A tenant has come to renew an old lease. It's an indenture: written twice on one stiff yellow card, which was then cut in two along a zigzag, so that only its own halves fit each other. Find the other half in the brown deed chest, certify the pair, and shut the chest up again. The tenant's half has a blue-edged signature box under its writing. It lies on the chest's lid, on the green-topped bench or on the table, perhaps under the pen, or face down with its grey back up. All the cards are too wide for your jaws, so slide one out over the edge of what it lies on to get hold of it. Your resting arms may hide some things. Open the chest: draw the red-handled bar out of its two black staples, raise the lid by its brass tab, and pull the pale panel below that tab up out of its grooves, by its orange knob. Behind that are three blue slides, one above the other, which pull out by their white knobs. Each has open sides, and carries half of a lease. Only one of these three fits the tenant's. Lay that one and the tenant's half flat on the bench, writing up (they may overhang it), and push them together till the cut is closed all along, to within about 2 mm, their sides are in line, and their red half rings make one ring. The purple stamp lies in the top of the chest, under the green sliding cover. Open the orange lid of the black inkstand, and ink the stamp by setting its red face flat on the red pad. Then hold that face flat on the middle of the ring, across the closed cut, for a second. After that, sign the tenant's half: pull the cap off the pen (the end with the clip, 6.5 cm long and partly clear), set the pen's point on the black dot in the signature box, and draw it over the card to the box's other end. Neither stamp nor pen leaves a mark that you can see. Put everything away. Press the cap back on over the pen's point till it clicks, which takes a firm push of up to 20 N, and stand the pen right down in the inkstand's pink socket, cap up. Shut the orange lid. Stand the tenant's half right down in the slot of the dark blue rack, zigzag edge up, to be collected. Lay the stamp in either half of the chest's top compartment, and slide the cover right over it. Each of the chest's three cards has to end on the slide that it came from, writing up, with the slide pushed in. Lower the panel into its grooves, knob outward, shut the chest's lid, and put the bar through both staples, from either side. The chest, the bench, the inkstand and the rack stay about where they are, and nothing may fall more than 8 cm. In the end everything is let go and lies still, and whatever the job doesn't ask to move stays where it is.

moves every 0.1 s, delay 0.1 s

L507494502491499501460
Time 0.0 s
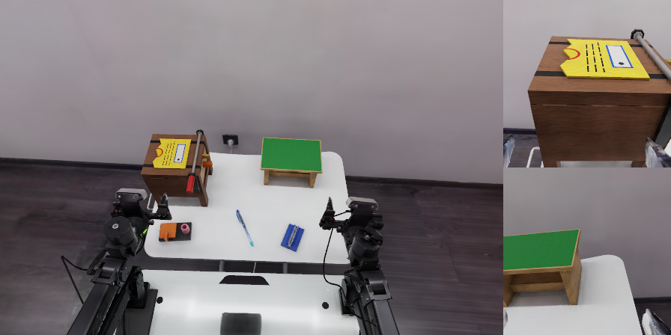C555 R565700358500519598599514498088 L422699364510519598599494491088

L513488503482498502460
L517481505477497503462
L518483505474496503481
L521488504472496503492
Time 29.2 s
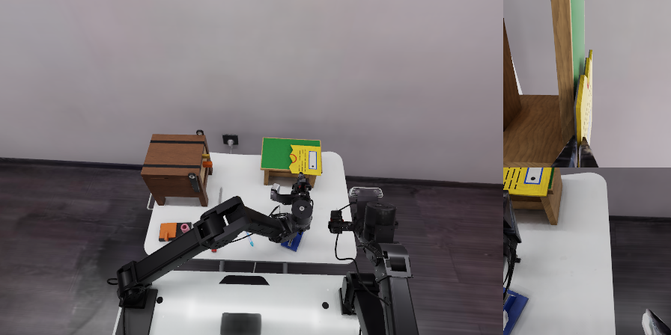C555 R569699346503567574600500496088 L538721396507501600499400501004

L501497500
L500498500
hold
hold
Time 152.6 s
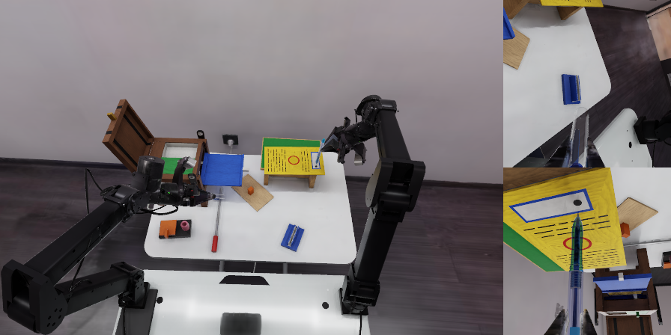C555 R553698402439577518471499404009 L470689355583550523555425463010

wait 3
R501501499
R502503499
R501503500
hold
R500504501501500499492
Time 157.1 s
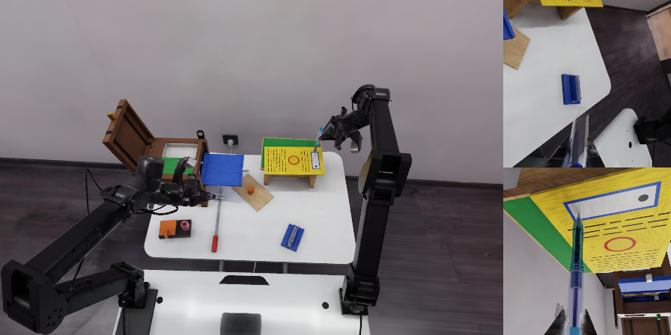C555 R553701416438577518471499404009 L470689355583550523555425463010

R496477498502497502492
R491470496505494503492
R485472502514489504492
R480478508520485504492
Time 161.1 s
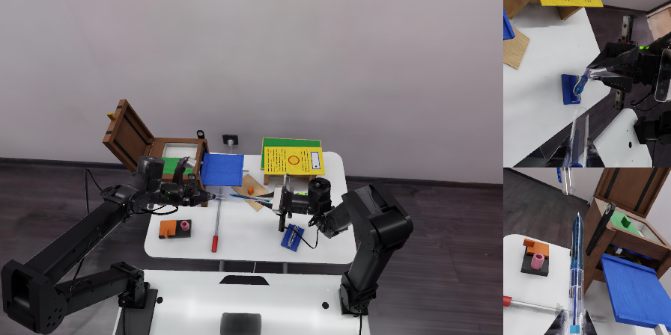C555 R499705362403512519513460591009 L470689355583550523555425463010

R499497494500496501492
R499497496
R500498498
hold
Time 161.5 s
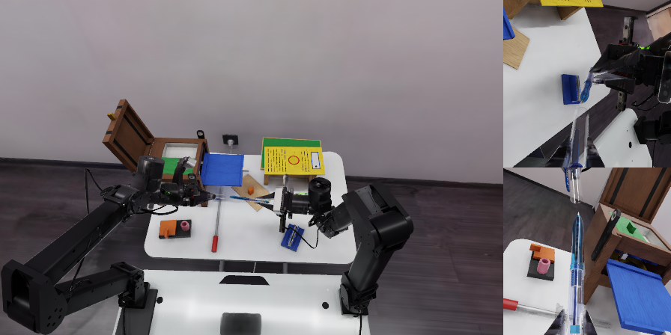C555 R499704361402511516510461591009 L470689355583550523555425463010

hold
hold
hold
R497499501
R495497501501499500492
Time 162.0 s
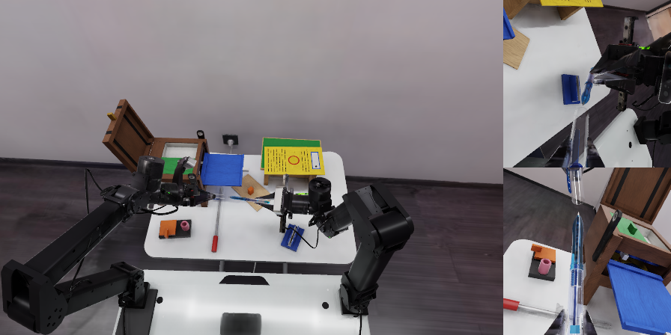C555 R499704360402511515510461591009 L470689355583550523555425463010

R494497501501499501492
R493497501501498501492
R492497501
R492496501501498501492
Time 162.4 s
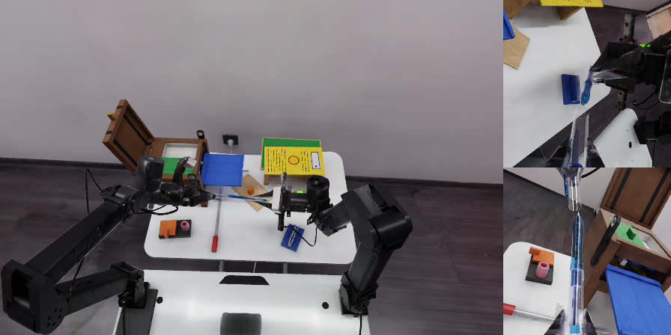C555 R497703361401510514509459591009 L470689355583550523555425463010

R492497500501498501492
R491496501502498501492
R493497500
R496498501
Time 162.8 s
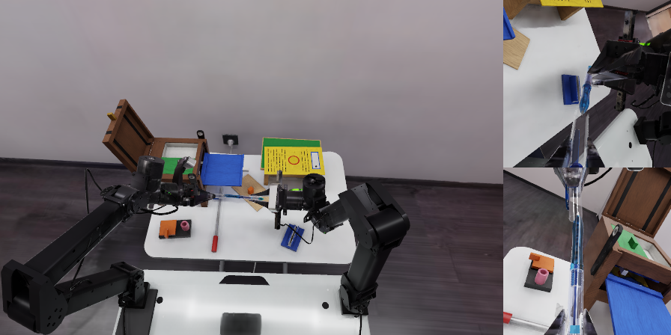C555 R494701361401508511506457590009 L470689355583550523555425463010

R494498500500500501492 L503503500
R491496499 L507505501
R490495499499500501492 L509507503
R490495499499500502492 L509508503
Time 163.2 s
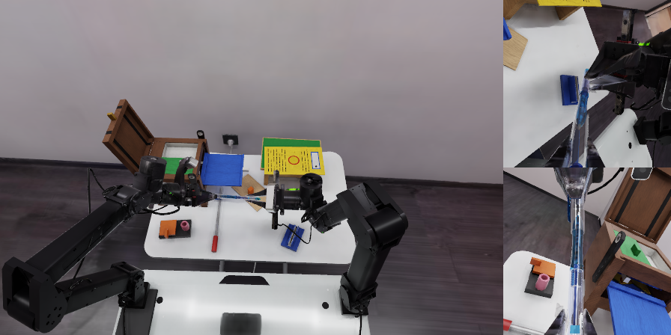C555 R492700360401508509505457590009 L472689355583550523555425463010

R493497500 L506505502
R497498501 L502503502
R499499502 L500502502
R499500502 L500502501
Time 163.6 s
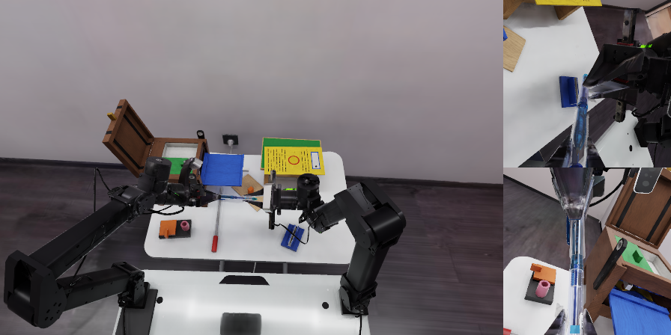C555 R490699360401506509505457590009 L474690355584550523555425463010

R499500502
R499500502
hold
hold
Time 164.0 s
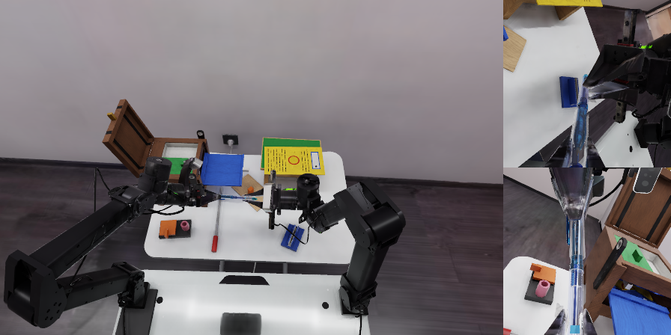C555 R490700360401506509505458590009 L474691356583550523555425463010

hold
R496494495502497501492 L503503499
R492489489503494503492 L506506498498501500491
R490486486505492503492 L507506497
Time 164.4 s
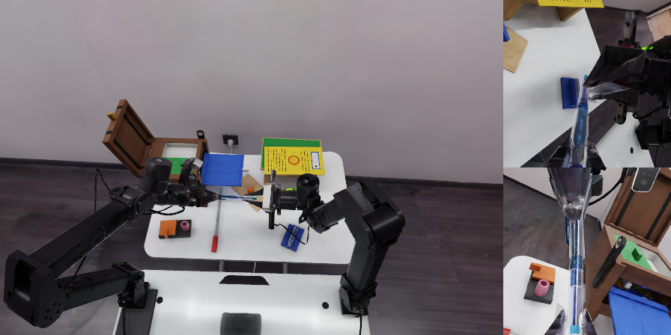C555 R490700360401506509506458591009 L474691356583550524556425463010

R491483483506490504492 L505505496498502500491
R490480479508488505492 L505505494498503500491
R489477476509486506492 L506506494498503500491
R488475474510485507492 L506506493498504500491
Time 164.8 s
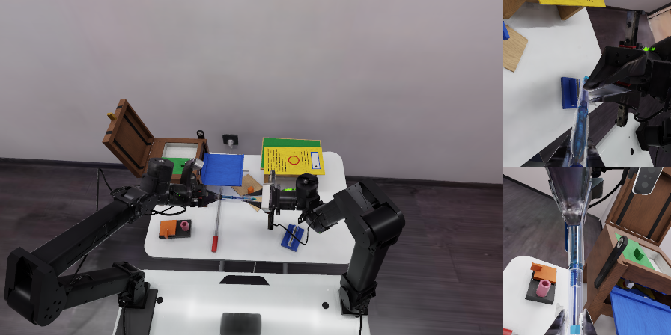C555 R489700360401507509506459591009 L475692356583551524556425464010

R488474472511484507492 L506506493498504500491
R489474472511484507492 L505506494498503501491
R488473471512483507492 L505506493497503501491
R489474471512483507492 L505506493497503500491
R489474471511483507492 L505507493497503500491
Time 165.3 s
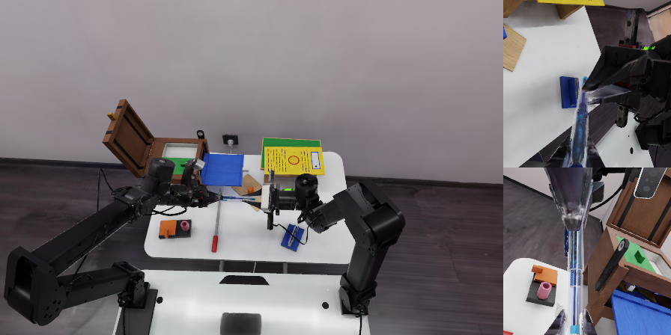C555 R489699360401507508505459591009 L475692356583551523556425464010

R489474471511483507492 L505507493498503500491
R489474471511483507492 L505506493498503500491
R489474471512483508492 L505506493498503500491
R489474471512483508492 L505506493497503501491
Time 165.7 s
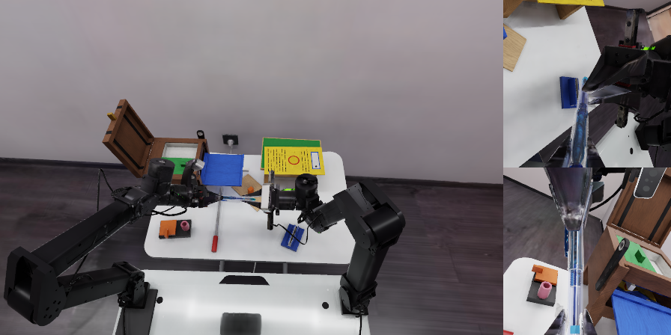C555 R489699360401507508505459591009 L475692356583550523556425464010

R489473471512483508492 L505506493497504501491
R489474471511483507492 L505507493497504501491
R489474470511483507492 L505507493498504500491
R489474470512483507492 L505507493498504500491
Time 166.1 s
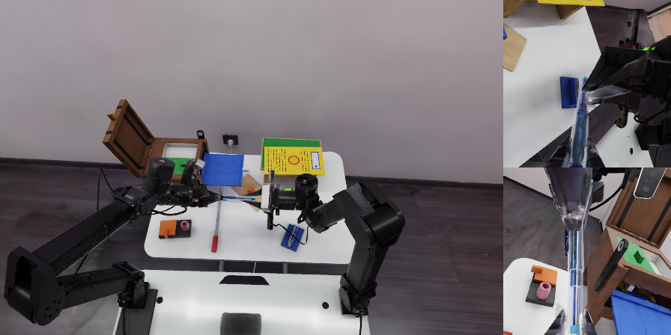C555 R489699360401506509505459591009 L475692356583551523556425464010

R489474470512483507492 L505506493498503500491
R492480479509487505492 L503503495499503500491
R495488487506492504492 L501501497499502500491
R498495495503497502492 L500498498500501500491
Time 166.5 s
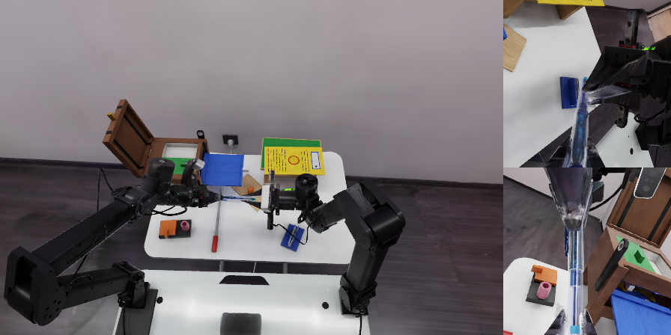C555 R489699360401507509505459591009 L475692356583551523556425464010

R502501502501501500492 L498496500501500499491
R503502504500502499492 L498497500
R504504506499503498492 L498498500
R504505505499503498492 L499497500
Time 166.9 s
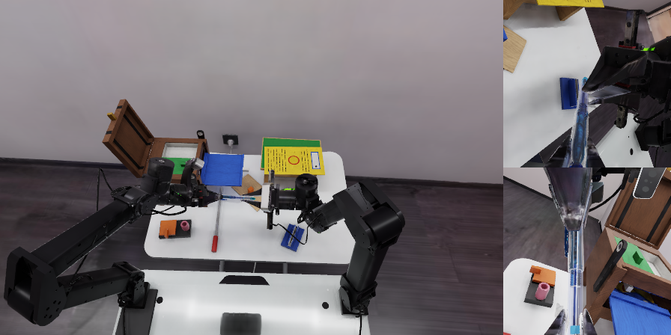C555 R489699360401506509506458591009 L475692356583550524556425464010

R503506504498503498492 L499497499
R503506504498503498492 L499497499
R504506504498503498492 L499498499
R504506504499503499492 L499497499
R504506504499503499492 L499497499
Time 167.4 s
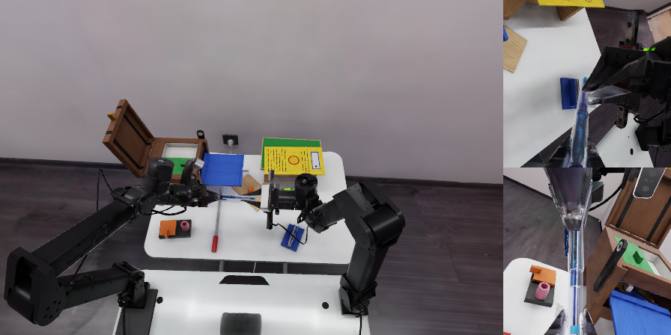C555 R489699360401506509505458591009 L475692356583550524556425464010

R504505504499503499492 L499497499
R503505504498502498492 L499498499
R503505504498502498492
R503506504498502498492
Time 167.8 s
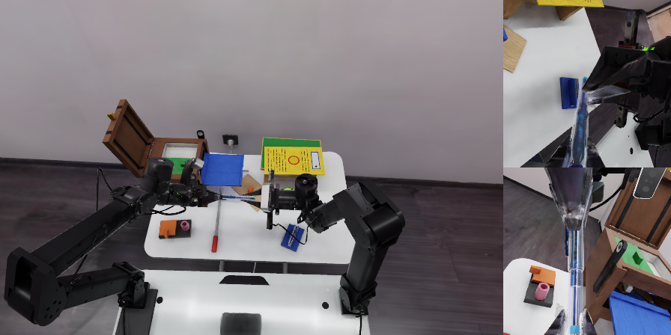C555 R489699360401506509505458591009 L475691356583550523556425464010

R503505504499503499492 L500498499
R504505504499503499492
R502502501500501500492 L501500499
R500499498501499500492 L501501498
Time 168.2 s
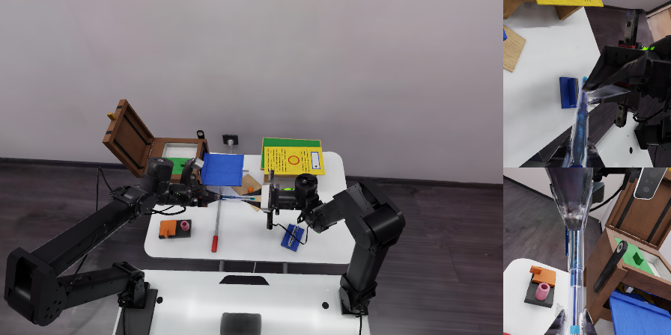C555 R489699360401506509505458590009 L475691356583550523555425464010

R500500499500499500522 L501501499
R500501499500499500522
R500501499500499500517
R499500496 L501502499
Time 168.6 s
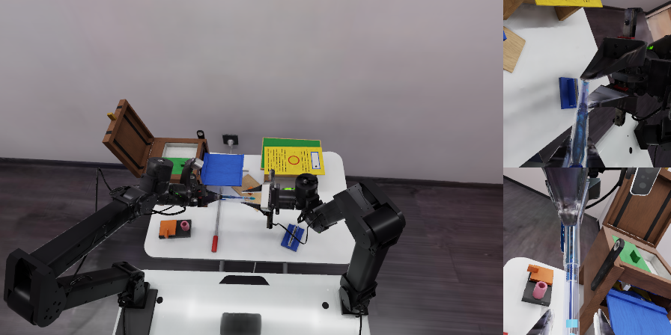C555 R489699361401506510507458590028 L475691356583550523555425463010

R499499496 L501502499
R499499496
R499499496
R508500495500497500500
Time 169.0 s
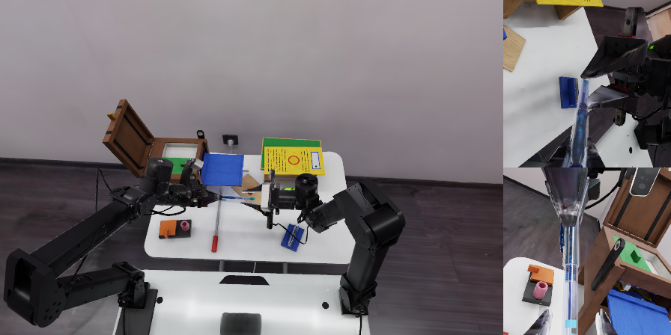C555 R489699360401506510506458590030 L475691355583550523555425464010

R518501494499497499500
R523501494
R521499495
R525498498501500500500
